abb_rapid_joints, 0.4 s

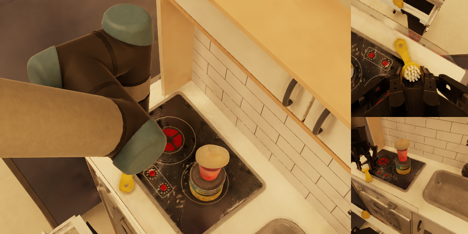R joints -179 -84 137 -129 -98 -210, 323 105 23, -21 -14 -97, -53 85 -1, 37. Camera 156 -264 814, 31 40 -86, 79 -61 0
MoveAbsJ [-179.0,-84.4,136.7,-129.4,-97.9,-210.0], vmax, fine, tool0;
g_MoveTo 36.8;

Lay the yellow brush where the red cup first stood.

MoveAbsJ [-179.3,-87.8,135.7,-125.0,-97.9,-210.4], vmax, fine, tool0;
g_MoveTo 0.0;
